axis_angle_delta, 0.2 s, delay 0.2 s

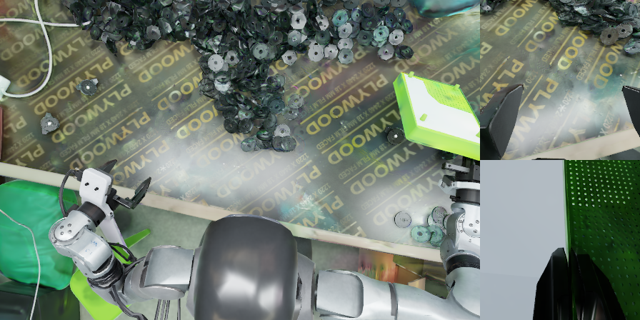R 298 -407 222, 99 -13 -11, 12 99 -8, 3. L 154 282 190, 75 -31 -59, -34 -94 5, 82. Camera 144 13 851, 10 6 -99, 12 -99 -5

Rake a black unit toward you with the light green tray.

right position: 0.2 -0.8 0.1; rotation: 0.05 -0.04 -1.00 1.2; gripper: 0.0
left position: 0.0 0.0 0.0
